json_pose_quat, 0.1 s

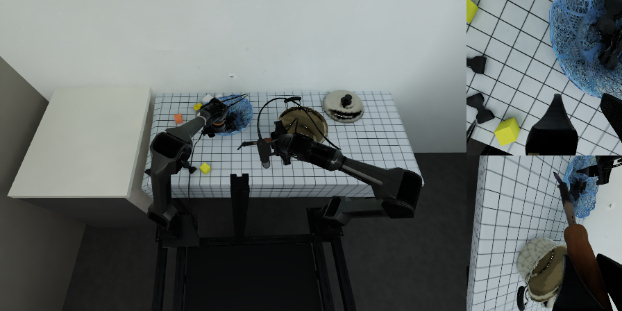R 227 -98 277, 57 16 -81, 78 21 59, 30. L 384 111 110, 25 5 -97, 43 -90 6, 50. Camera -197 43 1008, 46 1 -89, -3 -100 -2
{"right": {"position": [0.227, -0.098, 0.277], "rotation": [0.186, 0.577, 0.756, 0.248], "gripper": 0.030}, "left": {"position": [0.384, 0.111, 0.110], "rotation": [0.004, 0.967, 0.222, 0.127], "gripper": 0.050}}

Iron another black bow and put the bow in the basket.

{"right": {"rotation": [0.185, 0.577, 0.756, 0.248], "gripper": 0.000}, "left": {"position": [0.352, 0.142, 0.104], "rotation": [-0.009, 0.954, 0.274, 0.120], "gripper": 0.051}}
